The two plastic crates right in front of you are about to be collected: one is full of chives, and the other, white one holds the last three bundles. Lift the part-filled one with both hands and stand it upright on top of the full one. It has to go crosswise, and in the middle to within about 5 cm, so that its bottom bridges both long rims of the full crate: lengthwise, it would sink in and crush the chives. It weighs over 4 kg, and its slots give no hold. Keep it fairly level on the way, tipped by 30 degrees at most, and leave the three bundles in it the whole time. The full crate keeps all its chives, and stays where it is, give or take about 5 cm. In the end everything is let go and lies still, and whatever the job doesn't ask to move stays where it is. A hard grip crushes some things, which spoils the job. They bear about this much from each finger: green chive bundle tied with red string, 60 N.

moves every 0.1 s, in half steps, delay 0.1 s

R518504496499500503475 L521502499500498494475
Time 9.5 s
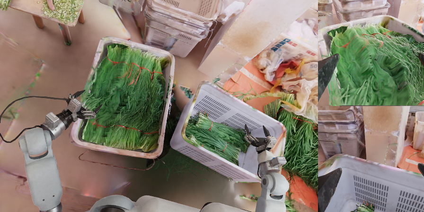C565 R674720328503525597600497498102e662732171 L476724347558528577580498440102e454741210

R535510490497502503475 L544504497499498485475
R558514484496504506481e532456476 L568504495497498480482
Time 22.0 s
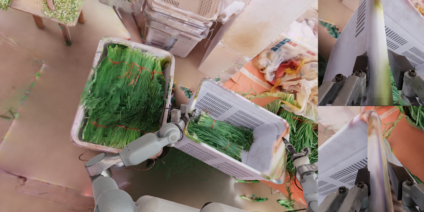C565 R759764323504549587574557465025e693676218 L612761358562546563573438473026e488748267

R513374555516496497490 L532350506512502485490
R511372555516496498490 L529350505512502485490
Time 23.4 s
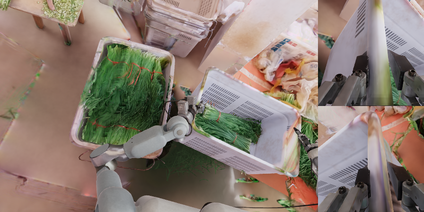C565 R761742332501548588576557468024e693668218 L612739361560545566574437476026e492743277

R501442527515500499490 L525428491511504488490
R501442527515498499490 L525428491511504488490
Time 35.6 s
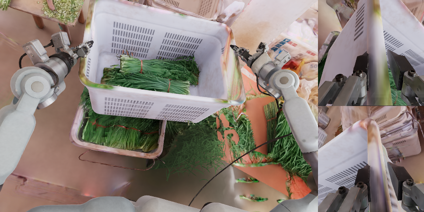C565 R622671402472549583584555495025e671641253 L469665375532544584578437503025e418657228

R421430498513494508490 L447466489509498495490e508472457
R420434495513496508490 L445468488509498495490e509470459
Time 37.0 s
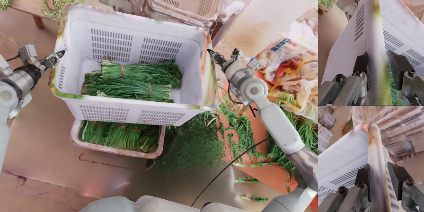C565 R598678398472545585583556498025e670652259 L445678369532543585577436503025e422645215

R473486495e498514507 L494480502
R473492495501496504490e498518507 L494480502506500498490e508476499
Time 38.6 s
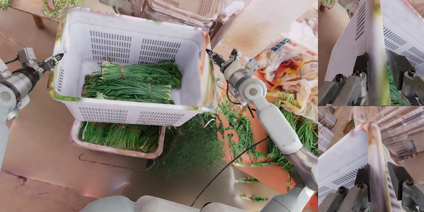C565 R596678397471545585583556498025e670654260 L443681368532544584577437504025e425639215

R509500501500502500521 L489506500498498501521
R507500502500502500521 L489502500498498501521e505486502
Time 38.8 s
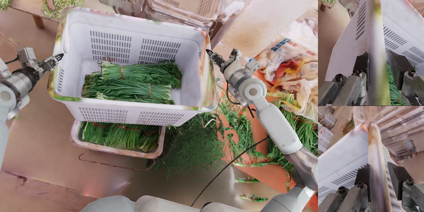C565 R596678397471545585583556498025e670654260 L443681368532545583577437504026e425638215

R508500504500502500518 L490502501498498501518e505486502
R506498504501502502506 L487506500499498503506
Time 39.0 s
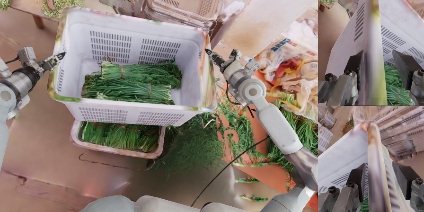C565 R596679397471545585583556498041e670654260 L444681368533544583577437504042e425638215

R505498502 L487506498
R507498502 L487508498
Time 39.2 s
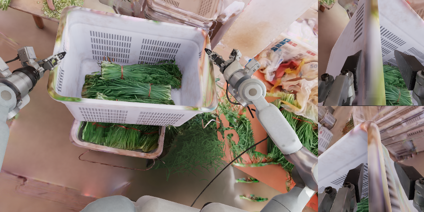C565 R596679397472545585583556498044e670654260 L444681368532544584577437504044e425637215

R505498502 L491504499
R516482492503502501532 L481488490500496500532
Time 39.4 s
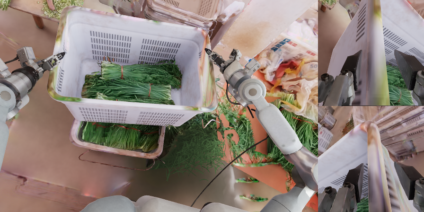C565 R596679397472545585583556498044e671654259 L443681368532545584578437504044e425637215

R527466482504504501532 L472472482504494501532
R543436466511508500523 L453444470511492500523
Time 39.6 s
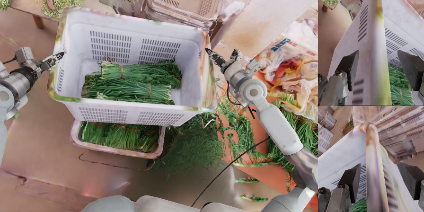C565 R598677396472544585582557497061e672654258 L441679367530544584578437505062e426636213

R548416455515510499507 L445428460513490500507e530466447
R552410450516510498500 L438420456513488502500e536462445
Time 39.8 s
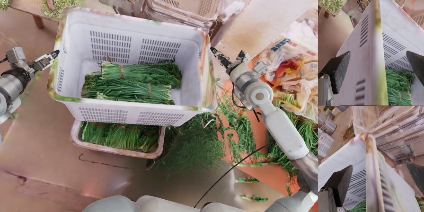C565 R603671393475541588582557497075e675653254 L436673364528541587577437505075e428634209

R550410448516508498500e536496445 L436424457513488502500
R529446468510504499500 L463458475508494499500
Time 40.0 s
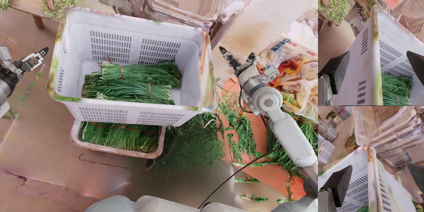C565 R609662388479536591582557497076e678651248 L430665359524537590578437505076e431631204

R507478489 L484484491
R497500497
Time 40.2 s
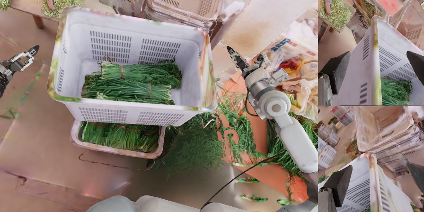C565 R611658385480533592582557497076e680652245 L426661357522535591578437505076e433630201

hold
hold
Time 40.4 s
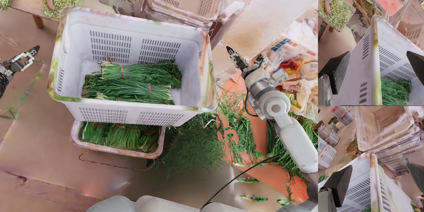C565 R611658385480533592582557498076e680652245 L427661357523535591577437505076e432630201

hold
hold
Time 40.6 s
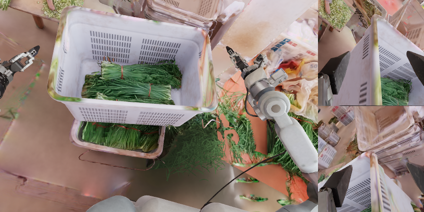C565 R611658385480533592582557498076e680652245 L427661357523535591577437505076e432630201

hold
hold
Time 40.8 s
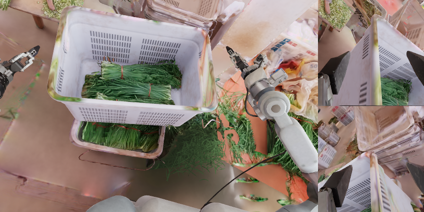C565 R611658385480533592583556498076e680652245 L427661357523535591577437505076e432630201

hold
hold
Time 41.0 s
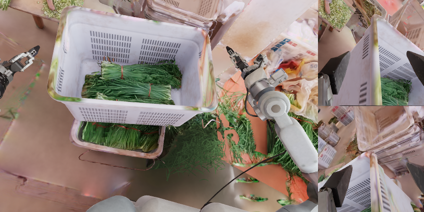C565 R611658385480533592583556498076e680652245 L427661357523535591577437505076e432630201

hold
hold
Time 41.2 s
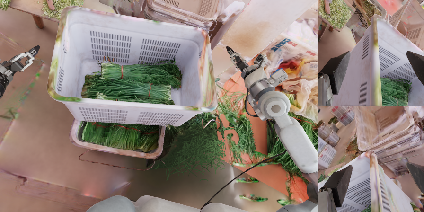C565 R611658385480533592583556498076e680652245 L427661357523535591577437505076e432630201

hold
hold
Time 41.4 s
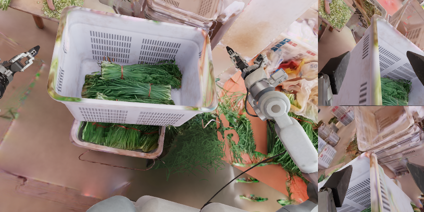C565 R611658385480533592583556498076e680652245 L427661357523535591577437505076e432630201

hold
hold
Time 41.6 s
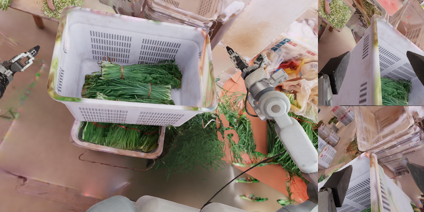C565 R611658385480533592583556498076e680652245 L427661357523535591577437505076e432631201

done
